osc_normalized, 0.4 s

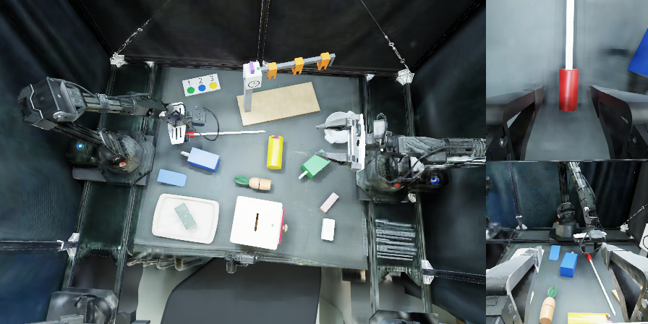R 3 -165 330, 0 100 6, 100 0 3, 65. L 114 258 26, 4 -24 -97, -99 -14 -1, 46. Camera -275 21 1054, 27 2 -96, 7 -100 0

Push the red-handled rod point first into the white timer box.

[0.000, 0.000, 0.000, 0.000, 0.000, 0.000, -1.00, 0.009, -0.011, -0.059, 0.000, 0.000, 0.000, -0.43]
